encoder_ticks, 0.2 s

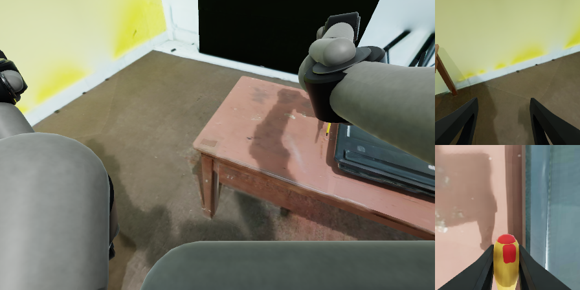R joints -63 -29 77 -53 -75 73 -4, 593 -301 74, 12 -32 -94, -45 -86 24, 22. L joints -8 15 46 -125 5 60 -1, 512 580 245, 71 67 -21, 67 -74 -10, 50. Torso joints 258. Base. Camera 63 61 482, 67 -1 -74, 0 -100 1
1335,1722,2929,1443,1192,2877,2002,22,1960,2214,2572,627,2102,2734,2033,50,258,0,0,2048

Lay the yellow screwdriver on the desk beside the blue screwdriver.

1280,1727,2962,1455,1159,2902,1987,0,1960,2214,2572,627,2102,2734,2033,50,258,0,0,2048
